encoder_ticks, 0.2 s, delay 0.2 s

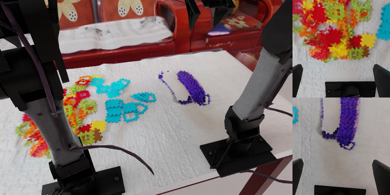R joints 2 84 106 -82 -1 -1, 289 -214 293, 49 4 -87, 7 -100 -1, 87. L joints 12 85 110 -88 6 11, 270 274 302, 46 -1 -89, -1 -100 1, 87. Camera -278 136 529, 73 -21 -65, -27 -96 0
2076,3007,3254,1115,2034,2040,87,2185,3020,3304,1045,2120,2171,87

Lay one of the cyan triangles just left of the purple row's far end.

2368,3068,3248,1234,2234,2311,87,2185,3020,3304,1045,2120,2171,87
